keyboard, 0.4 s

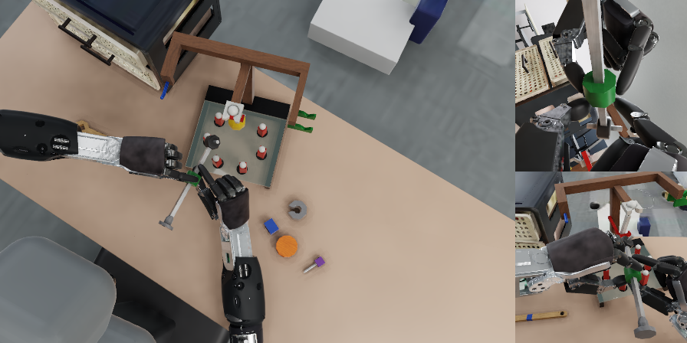R -104 904 216, -50 -35 79, 44 -89 -12, 24, tips 23 26 159, 9 59 150, -2 34 79, -16 33 80, -26 24 71. L -116 902 193, 83 53 -14, 50 -84 -20, 26, tips -23 23 161, -10 59 148, 2 34 81, 17 32 80, 27 23 72. Camera 1097, 1 97 23, 100 -1 0

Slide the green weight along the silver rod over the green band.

R> d4 k10 q7 l17 z7 L> x26
